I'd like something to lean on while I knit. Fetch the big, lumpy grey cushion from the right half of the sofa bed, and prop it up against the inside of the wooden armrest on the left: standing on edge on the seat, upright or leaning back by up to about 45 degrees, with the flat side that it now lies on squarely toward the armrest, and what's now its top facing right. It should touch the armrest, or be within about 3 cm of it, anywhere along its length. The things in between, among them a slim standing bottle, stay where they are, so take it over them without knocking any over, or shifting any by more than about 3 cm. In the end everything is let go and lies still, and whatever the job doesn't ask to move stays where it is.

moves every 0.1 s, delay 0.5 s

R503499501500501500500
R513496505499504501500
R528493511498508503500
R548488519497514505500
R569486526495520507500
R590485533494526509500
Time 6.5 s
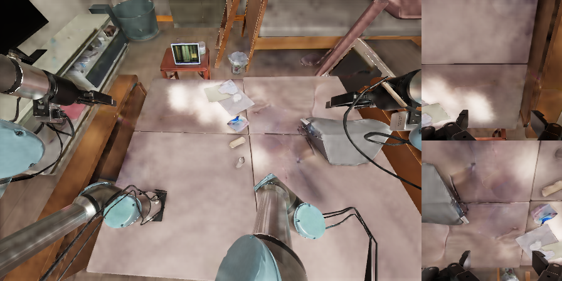C565 R608583321505587549400502507088 L393587331502589546400500505088

R611488538493531511500
R631494541493536512500
R606498532494528509500
R619506532494531510500
R632516531493534510500
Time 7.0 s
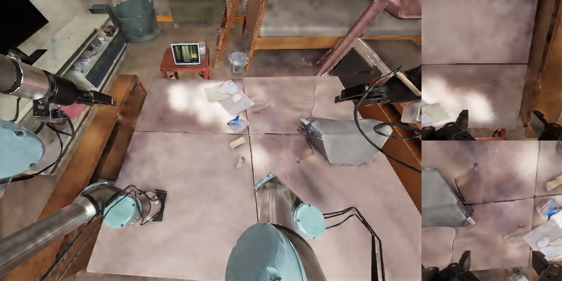C565 R620580326507589545402498519088 L393587331502589546400500505088

R608515524495528508500
R626526524494532508500
R639539521493535509500
R613534516494528507500
R628547513494532508500
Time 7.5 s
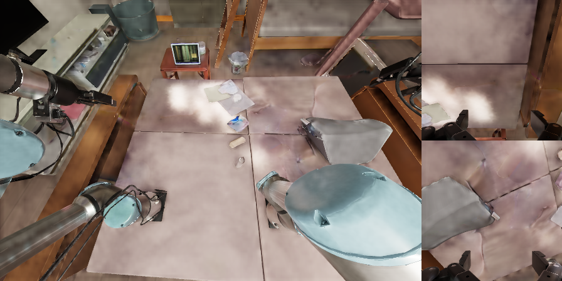C565 R655579336510593536414490550088 L393587331502589546400500505088

R594537508496524505500
R610551505495528506500
R622565500494532506500
R600555499495526505500
R609567494495529505500
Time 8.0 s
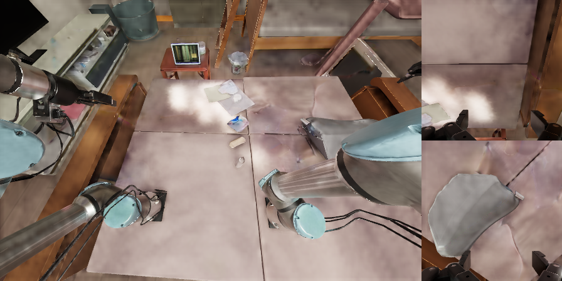C565 R692588342512596526436488576088 L393587331502589546400500505088

R609576489495530505500
R586562490496524504500
R587569486495524504500
R581570483495524504500
R577570481495523504500
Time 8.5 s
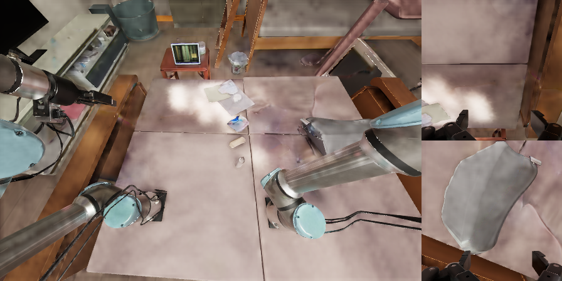C565 R724604343512598517461489592088 L393587331502589546400499505088

R567565482496521503500
R551551485497516502500
R533535489498510501500
R520521494499506501500
R511511497
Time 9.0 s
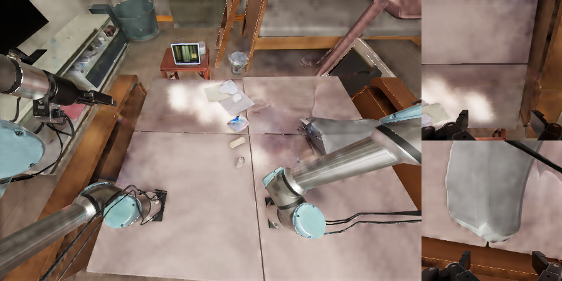C565 R751624339511599509487492599088 L393587331502589546400499505088

R506506498
R503503499
R501502499
hold
hold
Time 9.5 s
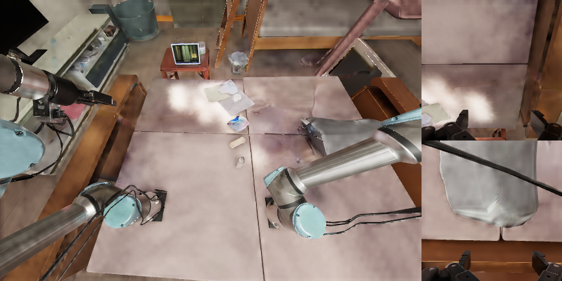C565 R763636335510599505500495600088 L393587331502589546400499505088

hold
hold
hold
R500505500500500501481 L506501501500501500469
R500510499500500502481 L512503503500503500469
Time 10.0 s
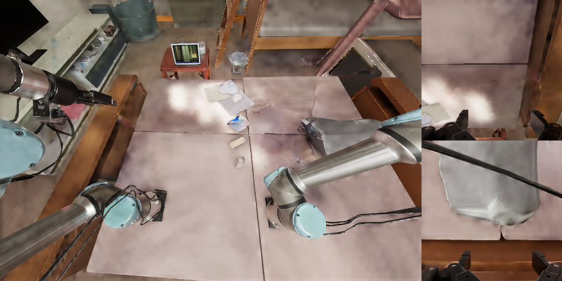C565 R764637335510599505501495600088 L393587331502589546400499505088

R500515499500500503481 L517504504501504501469
R500519499500501503490 L521505505501505501490
R500521499500501503493 L522505505501505501482
R500521499500501504500 L523505505501505501500
R500523498500501504500 L524505505501505501500
R500523498500501504500 L524505505501505501500
R499518499500501503500 L519504504501504501500
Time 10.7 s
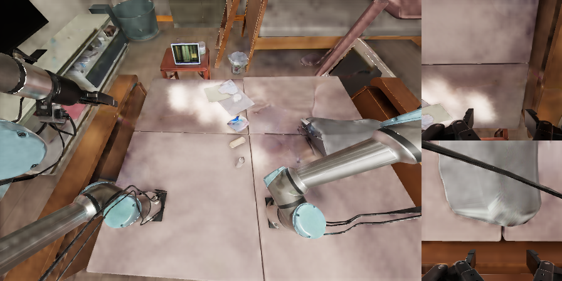C565 R764640335508600505502495600069 L396588332503589546400499508059

R499517499500500503500 L519504504501504500500
R499518499500500503500 L520504504500505500500
R499519500500500504500 L521505504500505500500
R499521500500500504500 L523505505500505501500
R499521500500500504500 L524506505501505501500
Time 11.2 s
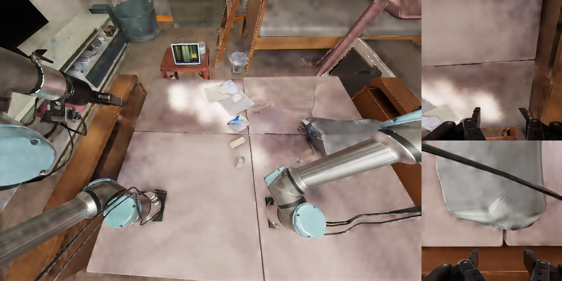C565 R764646334505600505503495600068 L403589333504588547401498513056

R500521500500500504500 L524506505501505501500
R500521500500500504500 L524506505501505501500
R500521500500500504500 L524506505501506501500
R500516500500500503500 L519505504501505501500
R500515500500499503500 L519505505501505501500
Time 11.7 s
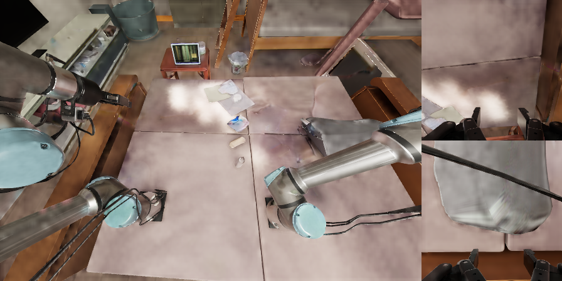C565 R764652334501600505503495600068 L409590334506588547402498518056

R500515500 L520505505500504501500
R500515500500499502500 L521505505500505501500
R499516500500500502500 L523506505500505501500
R499517501 L524506505501505501500
R499517501501500502500 L524506505501505501500
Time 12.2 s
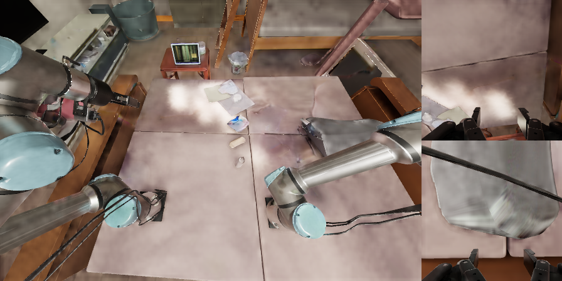C565 R763657334497600505503495600068 L416592335508588547403496523056

R499518501 L524506505501505501500
R499518500501500503500 L524506505501505501500
R499515500 L520505504501504500500
R498512500 L520505504501504500500
R497509500 L520506504500505500500
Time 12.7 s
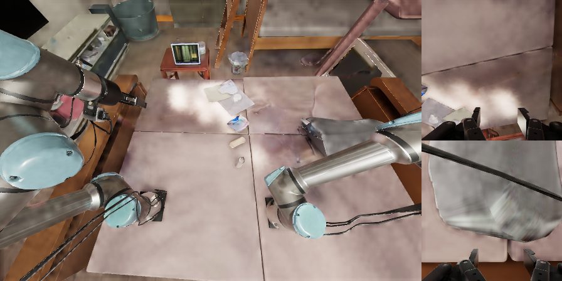C565 R763662334495600505503495600068 L422594337509588547404495528056

R497508500 L521506504500505501500
R496508500 L523506504500505501500
R496507500 L524507504501506501500
R496507501500500501500 L524507504501506501500
R496505501 L524507504501506501500
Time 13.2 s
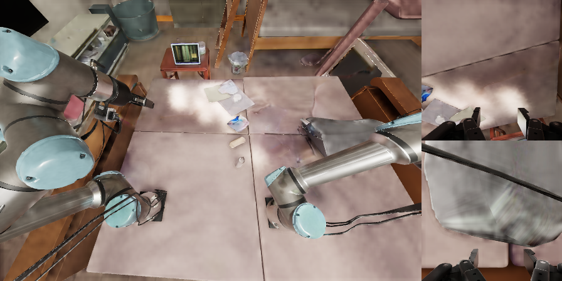C565 R763666334493600506503494600068 L429595338511587548405495532056

R496504501 L524507504501505501500
R496504501 L519505503501504501500
R495503501 L519505503501504501500
R495501501 L520505503500504501500
R494499502 L522506504500505501500
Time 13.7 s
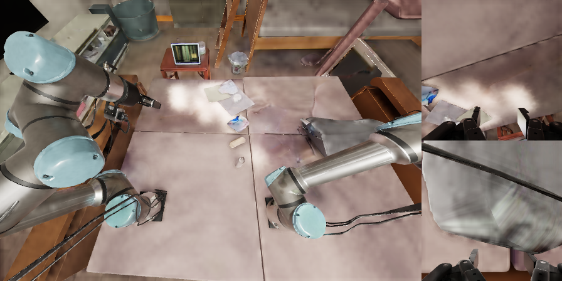C565 R762669334492600506503495600068 L436597339513587547407494537056

R494497502 L523507504500505501500
R493497502 L524506504501506501500
R493497502 L524506504501506500500
R493496501 L524506504501506500500
R493496501 L524507504501505501500
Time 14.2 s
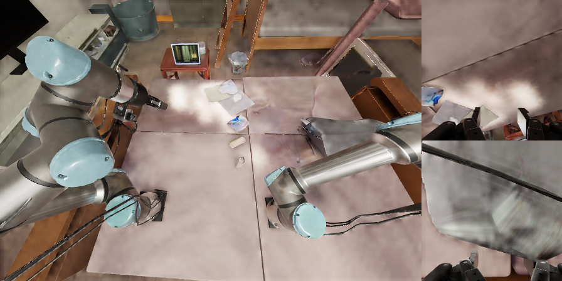C565 R761670334491599505504495600068 L442599340514587547409492541056

R494497501 L520506503501504501500
R493497502 L520506503501504501500
R492497502 L520506503501504501500
R491497502 L521507503500505501500
R490497502 L523507503500505501500
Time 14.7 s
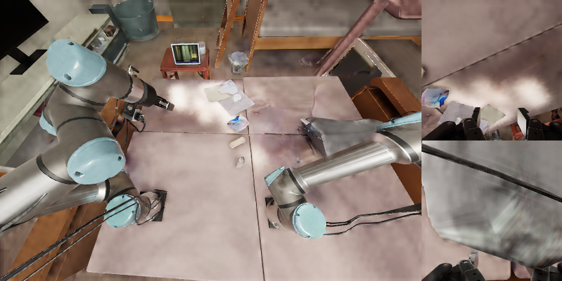C565 R759670334491599505504495600068 L449601341517587547412492547056

R489497502 L523508503500506501500
R489497502 L524507503501506501500
R489497502 L525507503501506500500
R489497502 L525507503501505500500
R491497501 L520506502501504500500
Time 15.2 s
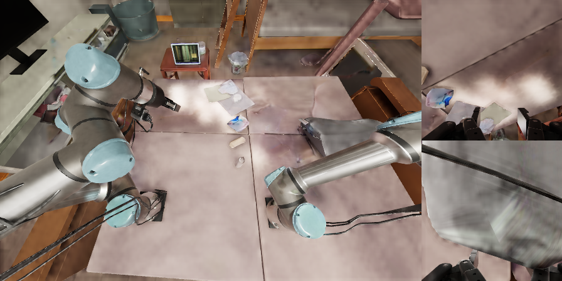C565 R756670334491599505504495600068 L455603342518587547414490550056

R490497501500499501500 L520506502501504501500
R488497501 L520506502501504501500
R486497502 L521507502501505501500
R484497502 L522507502501505501500
R483497502 L523507503501506501500
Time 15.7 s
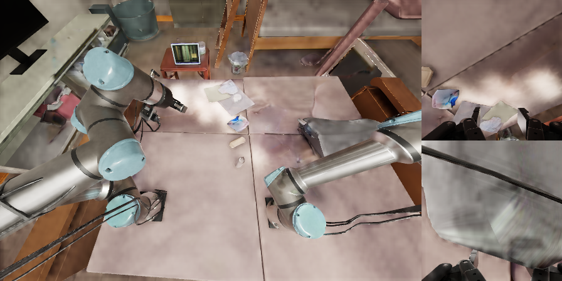C565 R753670335491599505504495600068 L462605343520586546417489555056

R483497502500500501500 L524508503500506501500
R482497502 L524508503500506501500
R482497502 L525507503500505500500
R486498502 L520505502501504500500
R486498502 L520505502501504500500
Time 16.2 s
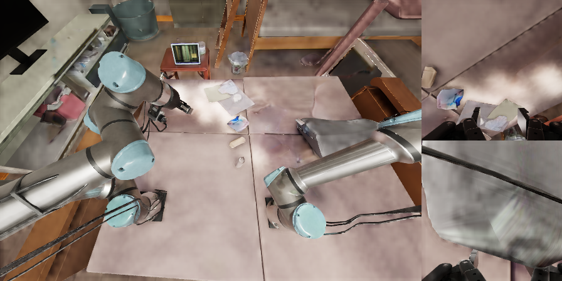C565 R750670335490599505503495600068 L468607343521586546420488559056

R486498502500500501500 L520506501501504500500
R485498502 L521507502501505501500
R484497502500500502500 L523507502501505501500
R483497502 L524507502501506501500
R482497502501500502500 L524507502501506501500
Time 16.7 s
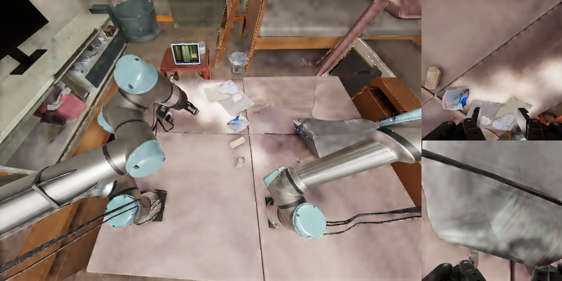C565 R745670335489599505503495600068 L474609344523586545423487563056

R482497502 L524508502501506501500
R482498502501499502500 L525508502501505501500
R486498502 L520506501500504500500
R486498502 L520506501500504500500
R486498502500500502500 L520506501500504500500
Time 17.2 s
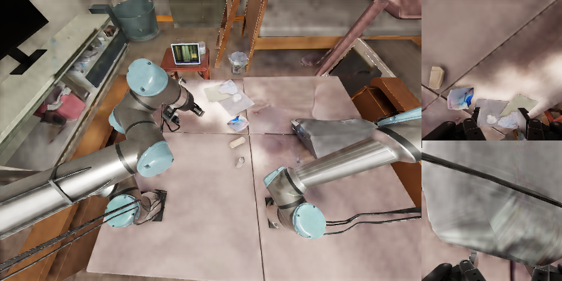C565 R741670336488599505503495600068 L480612345524586545427486567056

R484497502 L521507501501505500500
R483497502500500502500 L523508501501505501500
R482498501500500503500 L524508501501505501500
R482498501 L524508501501505501500
R482498501 L524508501501506501500
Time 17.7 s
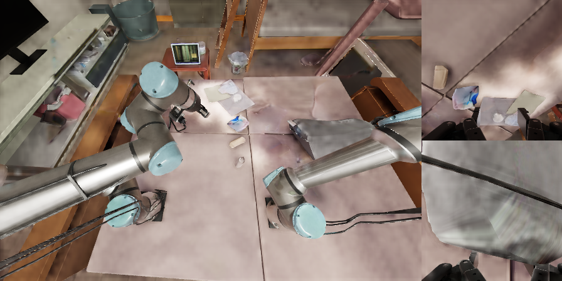C565 R736670336486599506503495600068 L487614345526586544430485570056

R482498502500499503500 L524508501501506501500
R486498502 L520507501501505500500
R486498502 L520507501501504500500
R485498502500500502500 L520507501501504500500
R484498501500500502500 L521508500501505500500
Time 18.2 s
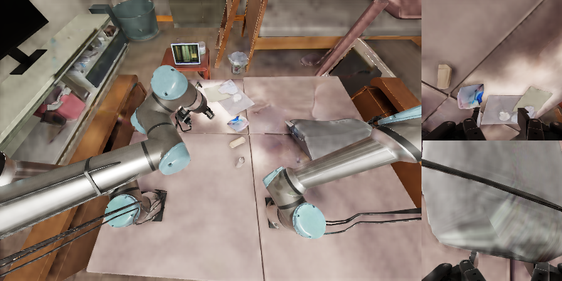C565 R731670336483598505503495600068 L493616345527586543434484573056

R483498501500500503500 L523508500501505501500
R482498501 L524509500500505501500
R482498502501500503500 L524509500500505501500
R482498502 L524509500500505501500
R482498502501500503500 L524509500501506500500
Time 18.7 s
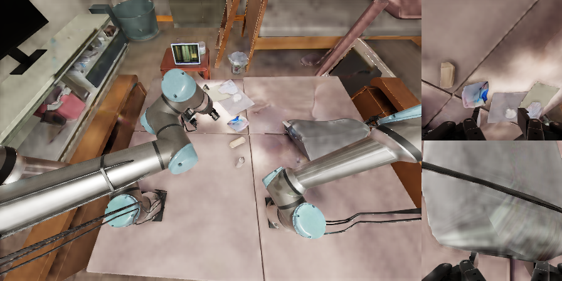C565 R727670336481598505503495600068 L499619345529586543438483576056

R485498501 L519507500501505500500
R485497501 L519507500501505500500
R485498501500499502500 L520507500501504500500
R484498502500499503500 L521508500501505501500
R483498502500499503500 L523509500501505501500
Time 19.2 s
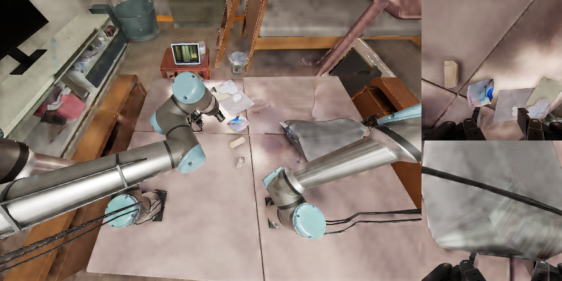C565 R722670337478597506503495600068 L506622345530586541442482579056

R482498502500500503500 L524509500501505501500
R482498502500500503500 L524510500500505501500
R482498501 L524510500500505501500
R482498501500500503500 L524510500500505500500
R485498501 L519508500501504500500
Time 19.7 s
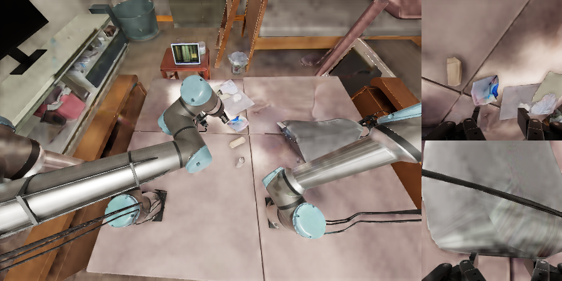C565 R718670337475597506503495600068 L512624345532586541446481582056

R485498501 L519508500501504500500
R485498502500499502500 L520508499501505500500
R484498502500499503500 L521508499501505501500
R483498502 L523509499501505501500
R483498502500500503500 L523509499501505501500
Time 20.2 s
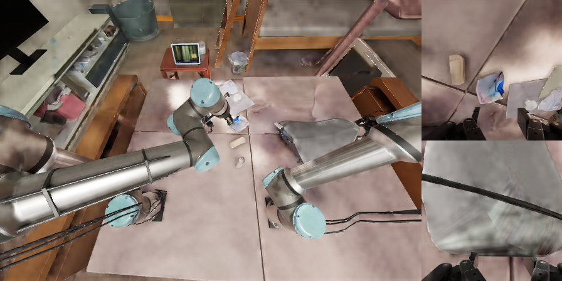C565 R713671337472596506503495600068 L518627345533586539450481585056

R482498501 L524510499501505501500
R482498501500500503500 L524510499500505501500
R482498501 L524510499500505500500
R485498501 L519508499500504500500
R485498501501500502500 L519508499501505500500
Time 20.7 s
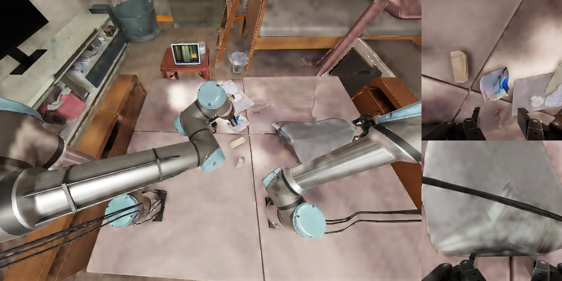C565 R709671338470595505503495600068 L524630345534586538454479587056

R485498501 L519508499501505500500
R484498502501500502500 L521509499501505501500
R483498502500499502500 L522510499501505501500
R483498502500499502500 L523510499501505501500
R482498502500499502500 L524511499501505501500
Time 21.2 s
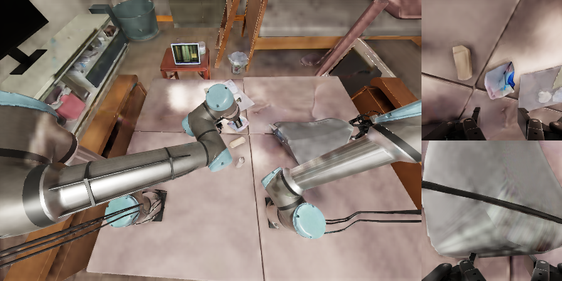C565 R704671338467594505503495600068 L530633345536586537459479589056

R482498501500500503500 L524511499501505500500
R482498501 L524511499500505500500
R485498501 L519508499500504500500
R485498501 L519508499500504500500
R485498501500500501500 L519508499501504501500
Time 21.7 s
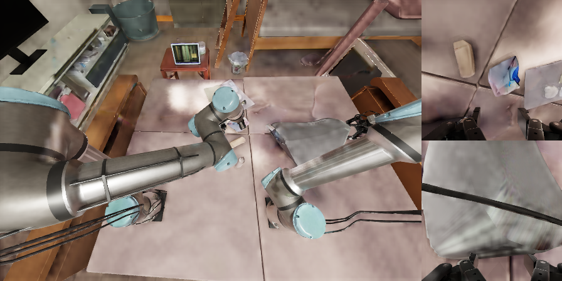C565 R699671338465594506503495600068 L536636344537586536464478590056

R484498501500500502500 L521509499501505501500
R484498502 L522510499501505501500
R483498502 L523510499501505501500
R482498502 L523511498501505501500
R482498501501499501500 L524511498501505501500
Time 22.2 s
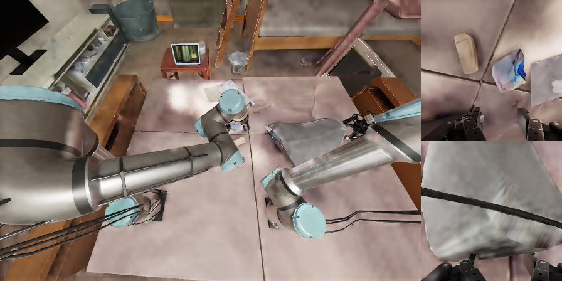C565 R695671338463593506503495600068 L542639344538586535468477592056

R483499502 L523511498500505500500
R486499501501499501500 L519509499500505500500
R487499501 L518508499500504500500
R487498501 L517507499500504500500
R488498501 L517507499501504500500
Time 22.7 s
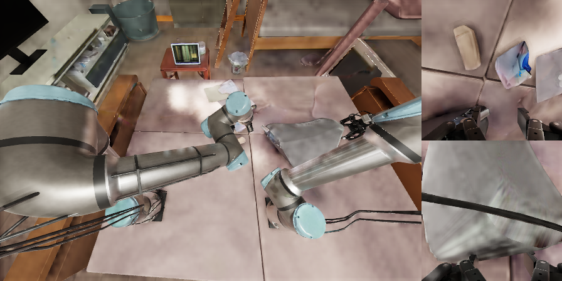C565 R690670339461592506504495600068 L549642344538586534473476593056

R488498501 L516507499501504500500
R489498502 L515507499501504501500
R489498502 L514506499500503501500
R490498501 L513506499
R491498501500500501500 L512505498500502500500
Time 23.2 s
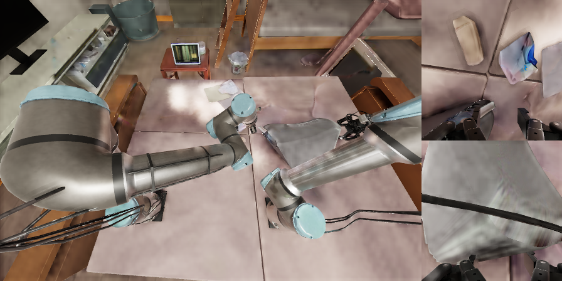C565 R686671339460592506503495600068 L554645343540586532477476594056

R492498501 L511505498
R493498501 L510505499500502500500
R493499501 L509504499
R493499501 L508503499501502500500
R494499501 L508503499
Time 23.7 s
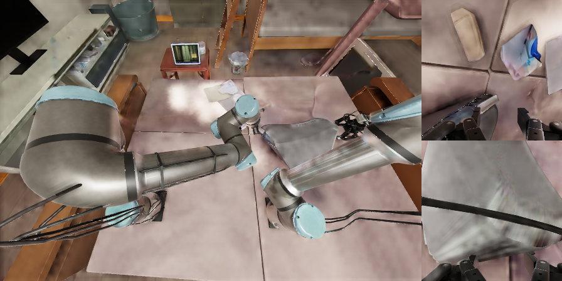C565 R683670339460592506503495600068 L558647343540586531480475595056

R495498501 L507503499
R495498501 L506502500500502500500
R496498501 L506502500
R496498501 L505502500
R496498500 L505502500
